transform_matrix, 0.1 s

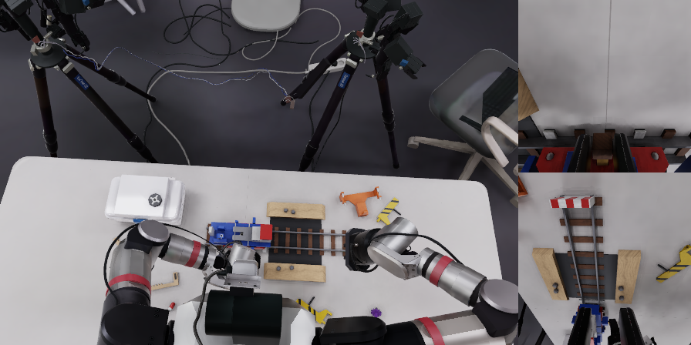R 262 -278 195, 7 24 -97, -100 2 -7, 23. L 251 40 46, 25 0 -97, 1 100 0, 18. Camera 46 -34 1358, 37 2 -93, 5 -100 -1
right matrix: -0.006 -0.998 0.069 0.262 -0.970 0.022 0.242 -0.278 -0.243 -0.066 -0.968 0.195; gripper: 0.023
left matrix: -0.967 0.012 0.253 0.251 0.011 1.000 -0.005 0.040 -0.253 -0.002 -0.968 0.046; gripper: 0.018

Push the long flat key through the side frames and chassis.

right matrix: -0.007 -0.998 0.069 0.262 -0.970 0.023 0.242 -0.279 -0.243 -0.065 -0.968 0.195; gripper: 0.024
left matrix: -0.964 0.010 0.266 0.267 0.009 1.000 -0.003 0.041 -0.266 -0.001 -0.964 0.047; gripper: 0.000
